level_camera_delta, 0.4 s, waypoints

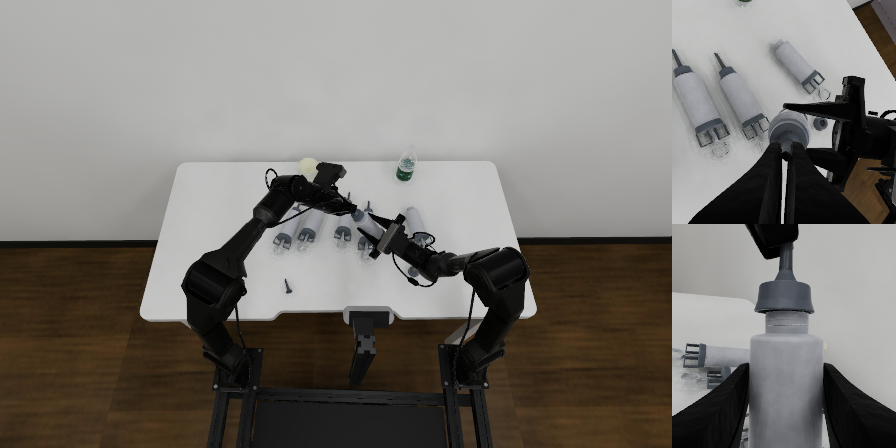R 88 887 510, -75 9 65, 60 -31 74, 43. L 36 802 511, 62 75 24, 73 -43 -53, 5. Camera 1079, 0 87 50, 100 0 0

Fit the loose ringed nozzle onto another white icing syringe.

R500500500500500500487 L505509499500501500495
